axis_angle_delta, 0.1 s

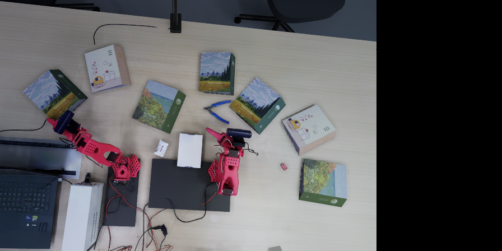R 126 -197 38, 48 -5 -88, -41 -89 -18, 115. L 139 487 55, 39 87 -30, -12 -28 -95, 20. Camera -3 -5 945, 17 -4 -98, 6 -100 5

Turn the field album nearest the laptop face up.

left position: 0.1 0.0 -0.7; rotation: 0.40 -0.91 0.11 2.8; gripper: 2.0
